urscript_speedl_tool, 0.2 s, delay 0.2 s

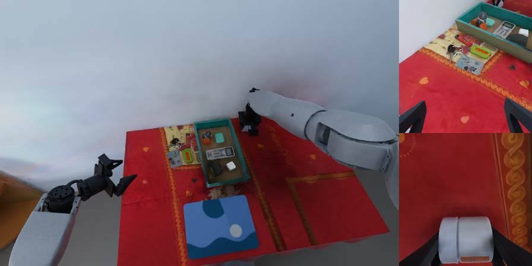R 233 828 571, 1 100 0, -100 1 -2, 44. L -267 666 276, 59 50 64, 74 1 -68, 81. Base. Head -8 56. Camera 856, -1 84 54, 100 1 0

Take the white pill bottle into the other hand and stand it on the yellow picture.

speedl(in_tool([0.005, 0.005, -0.203, -0.07, 0.06, 0.14]), a=5) # right
rq_move(150) # right
speedl(in_tool([0.061, 0.111, 0.123, 0.38, 0.29, 0.61]), a=5) # left
rq_move(46) # left
set_base([0.000, 0.000, 0.00])
set_head([0.00, 0.00])
